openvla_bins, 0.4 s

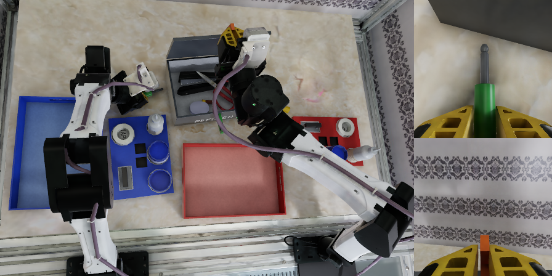R 52 -218 625, -19 -96 20, 97 -14 22, 7. L -188 -124 869, 42 -6 91, 44 88 -15, 15. Camera 860, 19 -21 -96

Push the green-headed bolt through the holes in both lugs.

131 166 139 104 131 123 8 128 129 129 127 128 127 0
